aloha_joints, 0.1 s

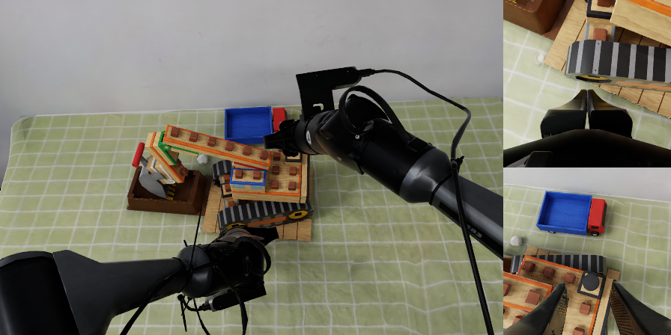R joints 37 98 -82 -20 44 41, 394 -53 213, 58 19 -79, 22 -97 -7, 36. L joints -55 106 -56 45 43 71, 275 67 45, 48 15 -87, 31 -95 1, 0. Camera 13 -3 711, 54 5 -84, 1 -100 -5
[-0.964, 1.846, -0.979, 0.778, 0.754, 1.245, 0.00, 0.653, 1.712, -1.426, -0.350, 0.760, 0.723, 0.36]

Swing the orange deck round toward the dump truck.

[-0.935, 1.855, -0.997, 0.764, 0.752, 1.283, 0.00, 0.653, 1.712, -1.426, -0.350, 0.760, 0.723, 0.36]
